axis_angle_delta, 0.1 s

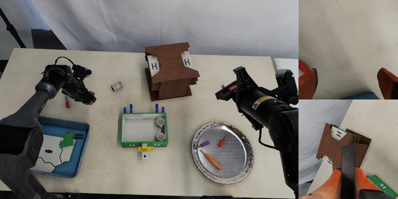R 292 -250 398, 71 6 -70, -60 -46 -65, 14. L 404 260 111, 13 -5 -99, -41 -91 0, 71. Camera 7 -12 878, 46 -1 -89, 3 -100 2

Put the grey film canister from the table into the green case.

right position: 0.0 0.0 0.0; gripper: 0.0
left position: 3.4 -3.0 0.2; rotation: 0.00 -0.28 -0.96 8.8; gripper: 5.8
